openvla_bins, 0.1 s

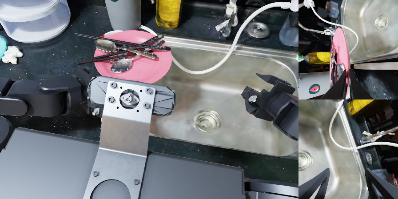R 287 -37 708, -27 -51 81, 41 -83 -38, 62. L -92 -43 672, 76 -25 60, -16 83 53, 5. Camera 660, 0 -54 -84

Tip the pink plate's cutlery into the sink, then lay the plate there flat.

127 129 125 132 128 114 144 137 127 128 128 132 131 0
